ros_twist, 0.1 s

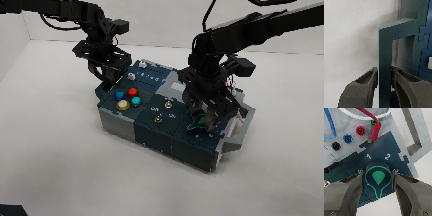R 300 -77 106, -1 0 -100, -82 -58 1, 42. L 463 166 82, 10 -4 -99, -41 -91 0, 14. Camera -129 -13 617, 67 4 -74, 4 -100 -2

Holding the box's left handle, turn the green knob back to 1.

right_twist: {linear: {x: 0.005, y: 0.002, z: 0.000}, angular: {x: 0.00, y: 0.00, z: 1.33}}
right_gripper: {position: 0.029}
left_twist: {linear: {x: 0.000, y: 0.000, z: 0.000}, angular: {x: 0.00, y: 0.00, z: 0.00}}
left_gripper: {position: 0.000}
